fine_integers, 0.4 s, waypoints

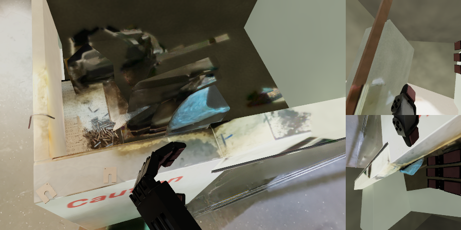R 411 -254 74, 54 15 -83, 83 -24 50, 73, tips -30 89 163, -14 165 190, -18 189 166, -16 209 138. L 355 488 87, 79 1 -61, -61 -2 -79, 122, tips -34 -91 164, 69 -223 214, 64 -250 188, 61 -267 155. Camera 289 -115 700, 44 -25 -86, -26 -95 14
41142,-25415,7378,21670,17616,7849,7282,-2959,8923,16294,-1370,16545,19009,-1837,18904,16605,-1616,20908,13837,35473,48791,8716,-16958,16548,-8286,12200,-3430,-9111,16399,6898,-22273,21402,6446,-24976,18845,6095,-26673,15498

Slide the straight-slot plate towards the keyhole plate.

42886,-18263,6974,16887,20859,6951,7261,-2952,8934,16276,-1359,16567,19029,-1831,18909,16608,-1610,20918,13845,35475,48791,8718,-16958,16548,-8287,12200,-3429,-9112,16398,6865,-22266,21400,6390,-24961,18841,6071,-26667,15497
